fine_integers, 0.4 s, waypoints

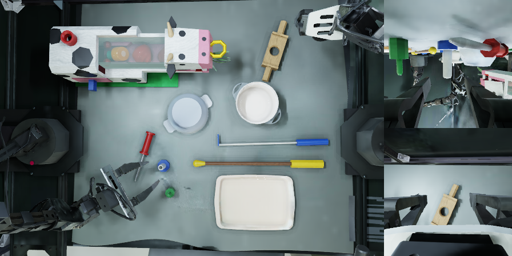R 286 -238 176, 50 26 -82, 11 -97 -23, 62. L -86 158 68, 47 -84 -26, 87 49 -1, 52. Camera 9 3 859, 3 5 -100, 0 -100 -5
28625,-23782,17558,-27769,-675,-7760,6180,-8596,15801,6775,9479,16464,-7428,5184

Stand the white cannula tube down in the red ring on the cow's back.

28641,-23798,17586,-27763,-667,-7769,6180,-7087,13107,4183,9450,16417,-7196,5122
